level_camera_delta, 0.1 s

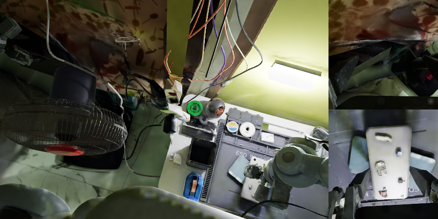R 295 937 90, 0 100 0, -93 0 36, 70. L -401 798 481, 45 81 37, 66 -2 -75, 101. Camera 968, 0 94 33, 100 0 0

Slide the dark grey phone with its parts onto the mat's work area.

R514498492500500500459
